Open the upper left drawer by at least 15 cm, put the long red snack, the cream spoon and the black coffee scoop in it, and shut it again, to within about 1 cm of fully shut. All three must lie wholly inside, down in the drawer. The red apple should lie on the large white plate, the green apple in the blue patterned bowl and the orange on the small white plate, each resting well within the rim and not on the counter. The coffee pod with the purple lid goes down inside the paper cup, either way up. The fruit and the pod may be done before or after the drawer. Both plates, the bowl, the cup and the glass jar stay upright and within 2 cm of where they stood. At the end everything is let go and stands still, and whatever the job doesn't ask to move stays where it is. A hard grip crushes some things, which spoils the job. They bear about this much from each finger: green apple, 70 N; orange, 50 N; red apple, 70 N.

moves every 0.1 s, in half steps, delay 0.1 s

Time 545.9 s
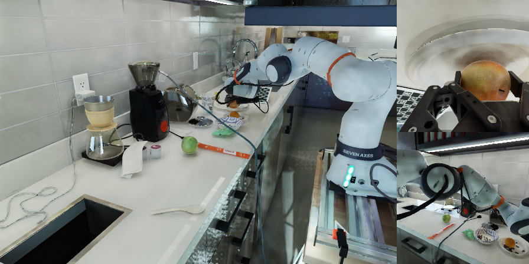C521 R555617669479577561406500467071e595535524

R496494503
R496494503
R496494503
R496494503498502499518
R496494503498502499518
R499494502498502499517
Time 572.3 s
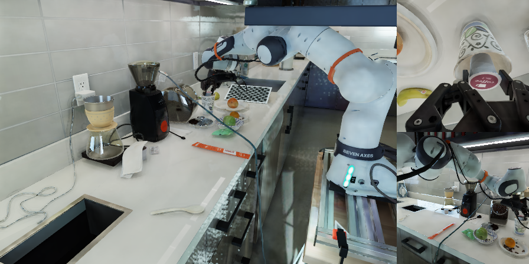C521 R515592642475589537416499446050e581514512

R499496506
R499496506
R499496506
R499496506
R499496506
R500498504
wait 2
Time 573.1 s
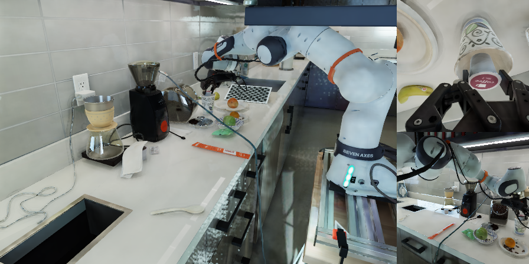C521 R515591643474588539416499446050e581514512

R501504498
R502502496
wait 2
R502500496
R502500496
R502500496
R502500496
R502500496
R502500496
R502500496
R502500496498500499514
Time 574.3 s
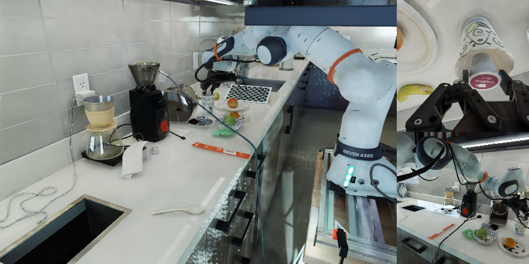C521 R515592644474588539416500445050e581514512

R502500496498500499511
R501498498498500499511
R502498496498500499505
hold
hold
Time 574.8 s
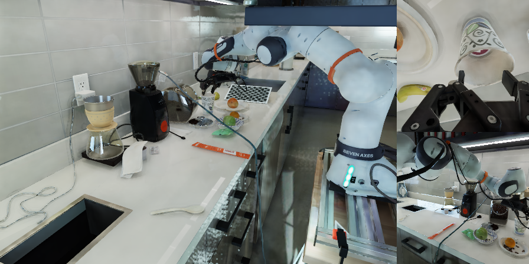C521 R515592644474588539416500445062e581514512

hold
hold
hold
hold
hold
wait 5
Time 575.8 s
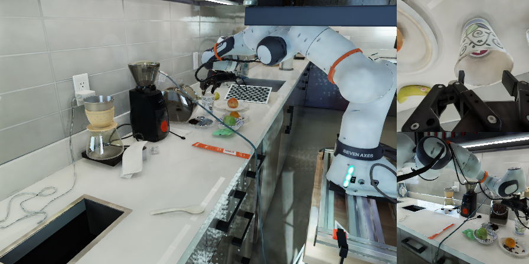C521 R515592643474589539416500445062e581514512

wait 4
R505474498
R510444498
R528418456499496497500
R545402415498494495500
R553414358498490492500
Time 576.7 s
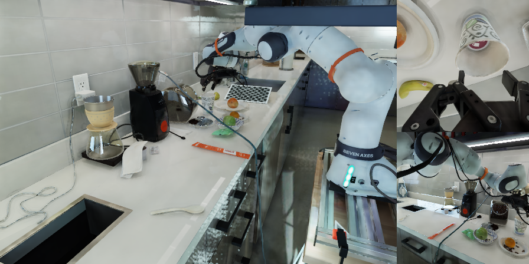C521 R517583642473588538417499444061e582505507

R552430315497490489500
R548458280497488489460
R556496256491488486460
R568530246491490484460
R575544250491492484460
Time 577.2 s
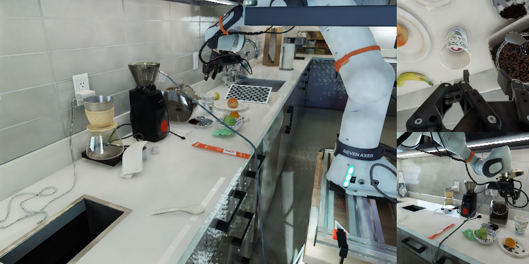C521 R518567611474590536423503437040e588478488

R568532259493494487461
R550504272498492492470
R538482282499492497479
R530472287500492500488
R526470291499492502500
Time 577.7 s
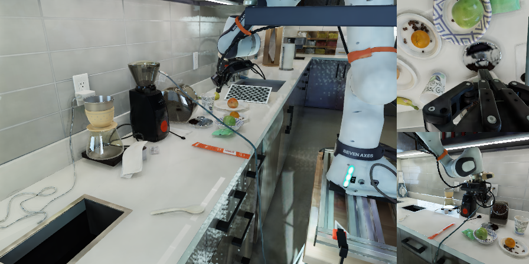C521 R527573569483594530428509431000e604462469

R522468294501492503500
R521468296498492504500
R519466295498494504500
R518464298497494501500
R517464303498494499500
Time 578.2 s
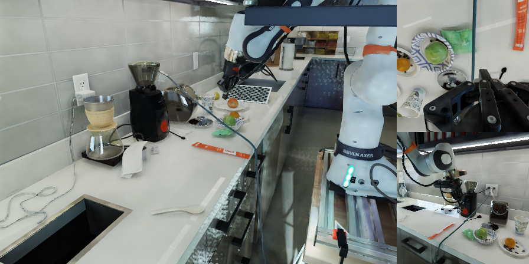C521 R531571530483595527434509426000e630456459

R519464308500494500500
R520466311501494498500
R519468313501494498500
R517470312501494498500
R511484311498494499500
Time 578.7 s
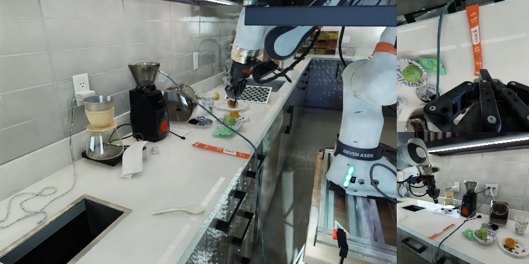C521 R535568493486596525441512420000e648457451

R508496307496494498500
R503528313495494497500
R498556322496494495500
R491594343494494494500
R481624358494494494500
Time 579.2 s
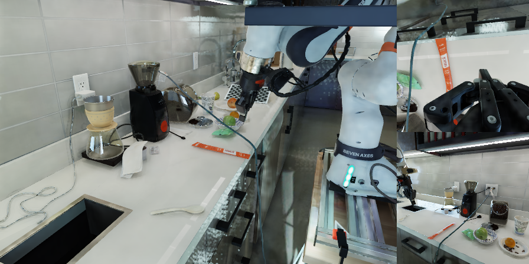C521 R540575459489596524448515416000e650458449

R468656383492494494500
R461678400490494493500
R455694419491494491500
R453704432493494492500
R446692448497498501500
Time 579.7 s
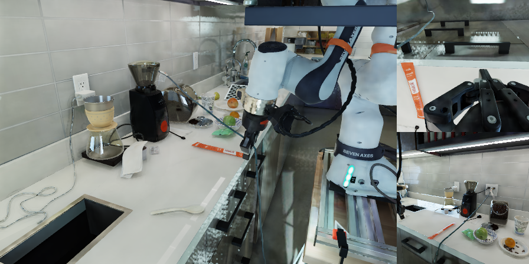C521 R540604443491597522456516412000e624456447

R440682456502500510500
R438656467506504519500e276586486
R442622478507506522500e328580478
R446614482510506528500e352582459
R450590482506506526500
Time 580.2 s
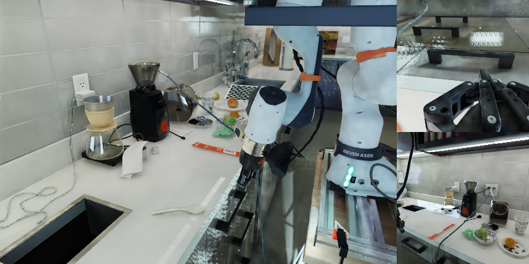C521 R537627441483595527456518412000e591464447

R454574484505506521500
R457558486504506518500
R463540489502504513500
R470528488500504509500
R474520489497502505500
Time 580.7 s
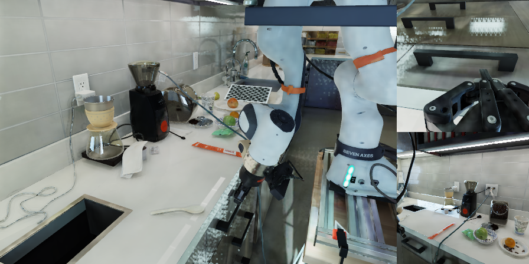C521 R534635440475592532454518413000e581470443

R476516489
R478514490
R481514490
R482514491
R482514491
R482514491
R482514491
R482514491
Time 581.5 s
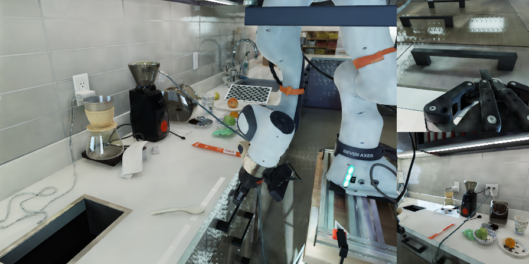C521 R533636440474591532454517413000e579471442

R485514490
R491512491
R495508493
R500504496
hold
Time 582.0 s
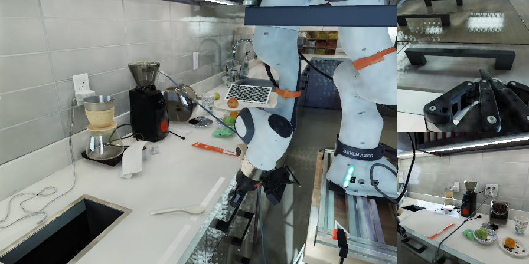C521 R531638439473591532453516413000e577473441

R502498496
R502498496
R503496495
R505496496
R505496496
R504496497
R497516505
R488534514
R485546519
R482556520
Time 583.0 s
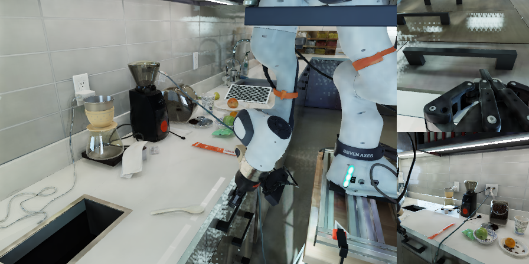C521 R529640441472591532453516413000e575475441

R486550513
R491542509
R493534505
R496528503
R496524503
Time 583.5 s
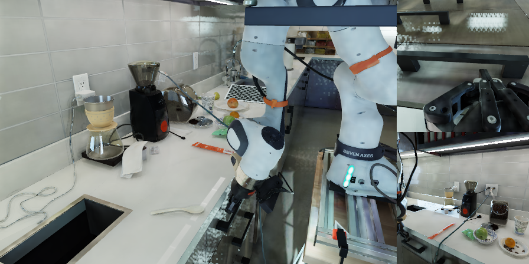C521 R527648443473591532453517413000e569481441

R496524503
R496524503
R497524501
R498518499
R498510499
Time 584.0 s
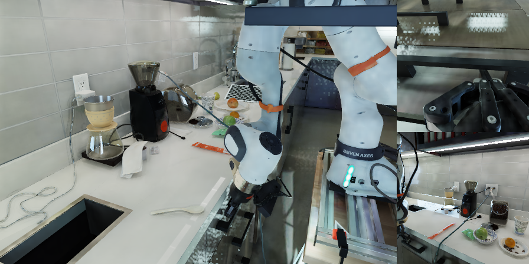C521 R527652444473591532453517413000e566485440

R507506495497502496500
R516502491496502495500
R526500485493502492500
R536500479491502488500
R563500468484500483500
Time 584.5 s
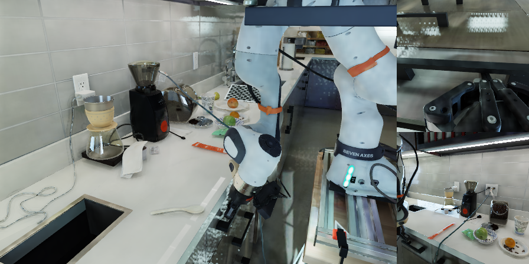C521 R527653444474591531453516413000e565486441

R586500458478500477500e506488535
R608500451474498472500e508486540
R624498446471496469500
R610494455476496473500
R611490453478496477500
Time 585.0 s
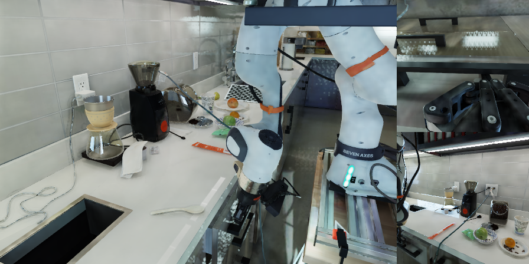C521 R539654437485597519454511412000e564486444

R611488453479496480500
R598486457482496483500
R603484456481498485500
R609482454483500486500e510486553
R598482457483502489500e511488556
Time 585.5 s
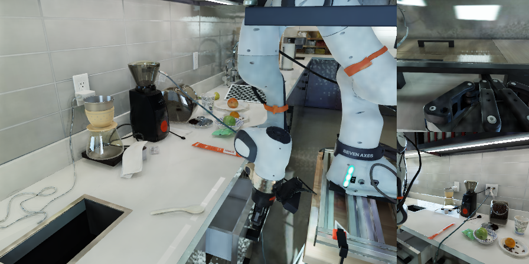C521 R552655431493599510458506409000e564486447

R600482458489502492500
R592484463494502494500
R585486464e510490540
R573486469e510492541
R567486472
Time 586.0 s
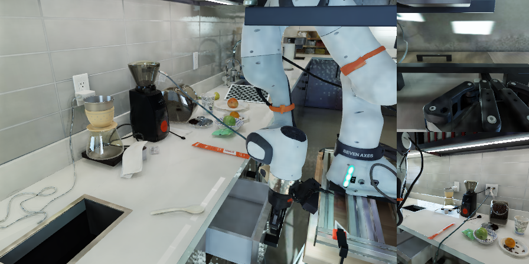C521 R565654425496600506458504409000e564486453

R558486477
R551488482
R545488483e507498542
R543488484e507500547
R543488484
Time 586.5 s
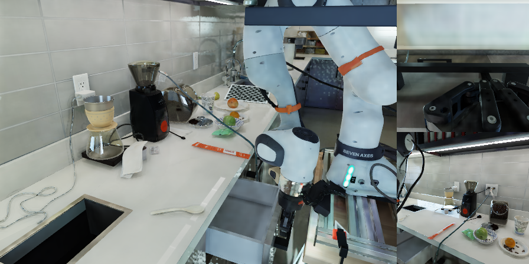C521 R570654423495600506457504410000e564486456

R544488485
R543488487
R538488489e506500535
R532488492e507500533
R528488495
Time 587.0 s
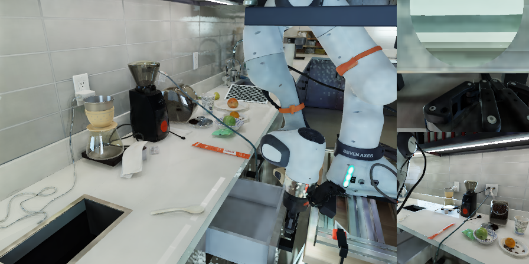C521 R573654421495600506456503410000e564487460

R525490495
R522490496
R522490496
R522490496
R522490496
R522490496
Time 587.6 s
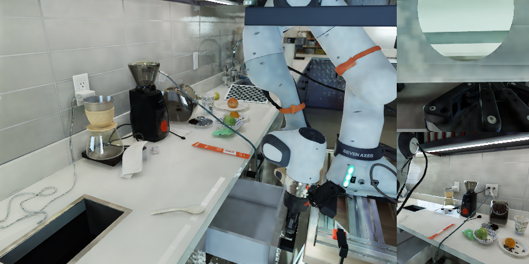C521 R573654421496600505456503410000e564487462

R522490496
R519492499
R513494500
R505496503
R500498504
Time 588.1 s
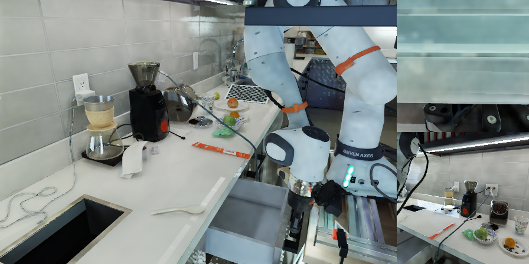C521 R577652420497600504458503409000e565487464

R495500504
R494500506
R494500506
R495472502
R492444498
R492404494
R487368491501498503500
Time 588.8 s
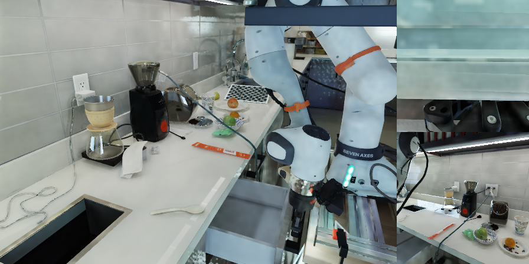C521 R578649419500600504457504410000e569482462

R456348492502498508500
R420340496504496514500
R370342492505496516500
R337346487504494518500e772388349
R300354483502486517532e717420378
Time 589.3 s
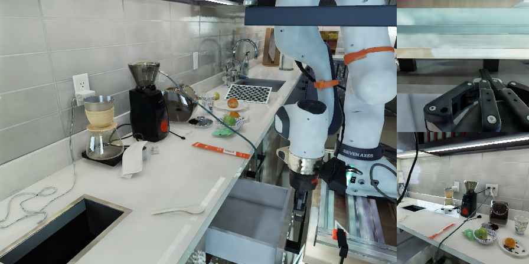C521 R575632415504600504458505409000e588466453

R263356480499476515532e662446410
R228364474496466512529e591468449
R205372466493456510520e526490485
R190384456490450506512
R191402450490448502500e411536539
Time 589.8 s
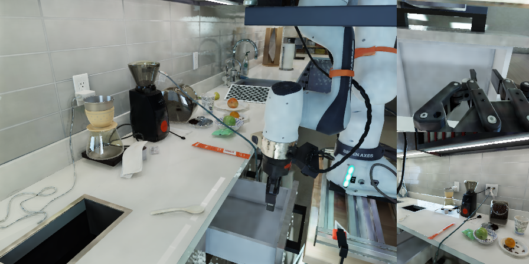C521 R545617414499600507470506405032e600460446

R210428456488452498500
R244460465488460493500
R280484475489466492500
R298492482492468494500
R334494488496476495500
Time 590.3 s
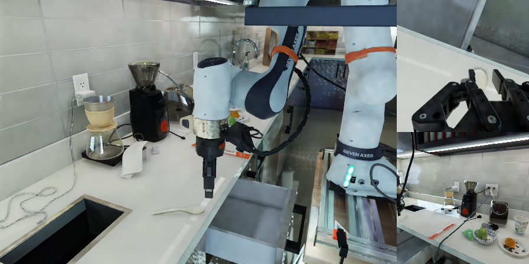C521 R504606410500600500498500400033e587466453

R362492491498482499500
R399490493502488501500
R428488495503494504500
R446486498504496505500
R455484499506498506500
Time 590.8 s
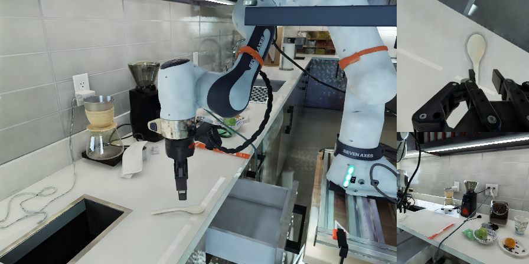C521 R491608408503600497505496400033e576474457

R458482502506498506500
R460482503506500506500
R461482504506500506500
R461482504506500506500
R461482504506500506500
R461482504506500506500
R461482504506500506500
R464486503506500506500
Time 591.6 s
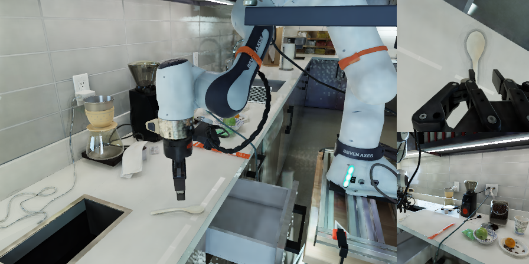C521 R490607408502600498506498400033e575475457

R476490503
R486498501
R495502502
R496502503
hold
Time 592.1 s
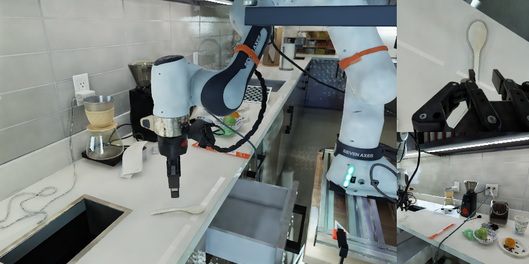C521 R487605408500600499507499400033e575475456

hold
hold
hold
hold
hold
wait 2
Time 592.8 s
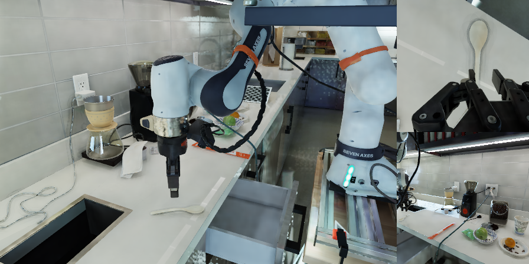C521 R486605409500600500507500400033e574475456

hold
R500526500
R500552500
R500574500498498499500
R498586495
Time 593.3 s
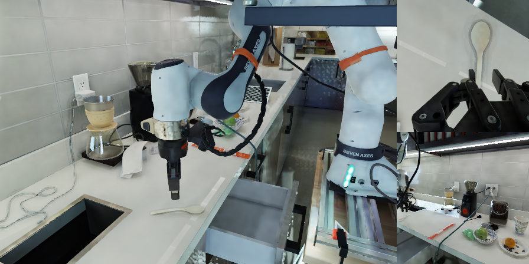C521 R487610410501600502506501400033e573477456

R495570493
R493548492
R490526493
R490512493
R490508493
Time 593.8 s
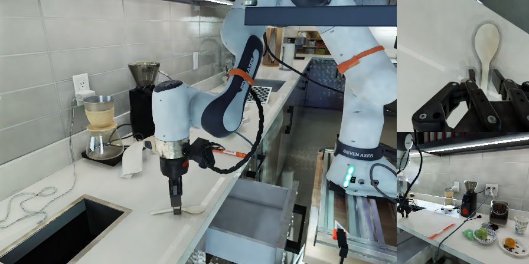C521 R488620410502600501507501400033e567482456

R492508494
R493506492
R493504492
R495502493
R494500494
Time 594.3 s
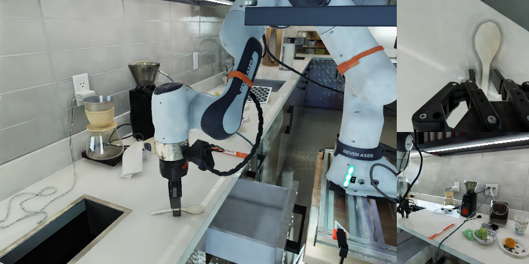C521 R487621410502600501507501400033e567483456

R494500494
R494500494
R494500494
R494500494
R496500495
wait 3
